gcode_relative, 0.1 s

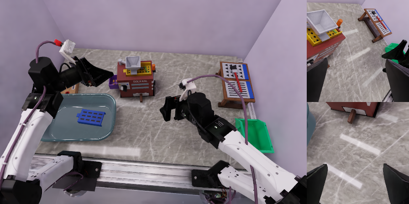R 251 -90 195, 70 54 -47, 47 -84 -27, 86. L 304 174 335, 71 -70 -10, -54 -63 56, 86. Camera -104 -37 849, 49 3 -87, 7 -100 1

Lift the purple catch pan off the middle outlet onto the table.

T1 G91 G1 X13.9 Y-1.0 Z0.1 A0.5 B-1.9 C1.3 S86.0
T2 G91 G1 X0.8 Y2.9 Z-10.7 A1.9 B-1.3 C1.0 S86.0
